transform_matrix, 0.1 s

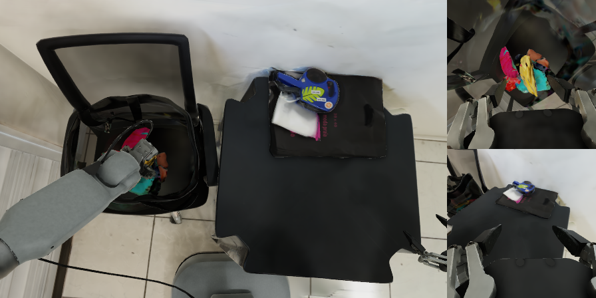R 303 -443 207, 74 34 -58, 40 -92 -2, 100. L 491 341 -13, 23 12 -97, -66 -71 -24, 81. Camera 345 87 894, 21 -3 -98, 1 -100 3
right matrix: 0.535 0.398 0.745 0.303 0.215 -0.917 0.336 -0.443 0.817 -0.020 -0.577 0.207; gripper: 0.100
left matrix: 0.717 -0.659 0.226 0.491 -0.692 -0.712 0.118 0.341 0.084 -0.241 -0.967 -0.013; gripper: 0.081

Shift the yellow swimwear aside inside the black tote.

left matrix: 0.730 -0.656 0.191 0.489 -0.681 -0.719 0.135 0.338 0.049 -0.229 -0.972 -0.020; gripper: 0.080
